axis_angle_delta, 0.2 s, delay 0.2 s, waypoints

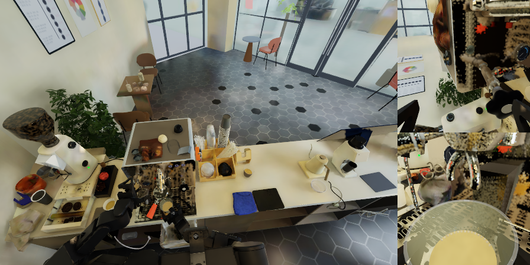R 346 178 169, 81 59 -9, 59 -81 0, 75. L 345 298 463, 94 1 -35, -35 1 -94, 99. Camera -54 -18 1222, 70 -5 -72, -10 -99 -3

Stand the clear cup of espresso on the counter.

right position: -1.7 -6.9 2.0; rotation: 0.37 -0.91 0.17 1.5; gripper: 7.4
left position: -1.3 1.6 -0.5; rotation: 0.38 -0.41 0.83 0.2
